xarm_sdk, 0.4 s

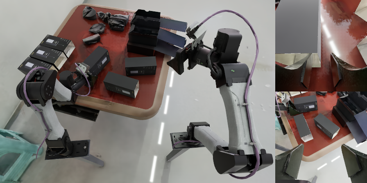R 261 -216 351, 70 64 -32, 67 -74 -1, 87. L 421 203 38, 79 -57 -24, -59 -80 -5, 40. Camera -166 -35 861, 48 -2 -88, -8 -100 -2
right.set_servo_cartesian([261.3, -216.2, 351.4, -178.8, -71.3, 40.9])
right.set_gripper_position(850)
left.set_servo_cartesian([421.3, 202.8, 37.8, -169.0, -75.8, -47.1])
left.set_gripper_position(390)

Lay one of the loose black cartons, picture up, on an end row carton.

right.set_servo_cartesian([261.2, -215.9, 351.4, -178.5, -71.3, 40.7])
left.set_servo_cartesian([428.0, 200.8, 28.8, -176.5, -75.3, -39.4])
left.set_gripper_position(386)
